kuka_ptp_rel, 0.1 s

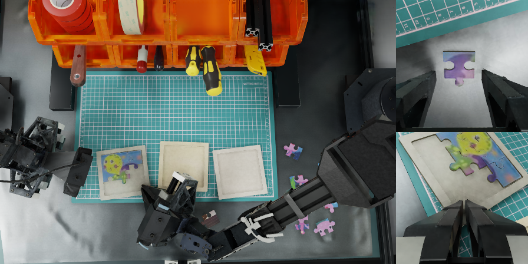R joints 34 45 -7 -73 57 101, -164 76 18, 52 67 -53, 85 -46 26, 0. L joints -28 -9 56 1 43 -12, -101 278 22, 0 0 -100, -96 29 0, 41. Camera -186 -10 790, 19 -3 -98, -2 -100 3

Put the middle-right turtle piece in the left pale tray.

L: PTP_REL {A1 -0.06, A2 0.03, A3 0.05, A4 0.00, A5 -0.06, A6 -0.03}
L: GRIP(41.3)
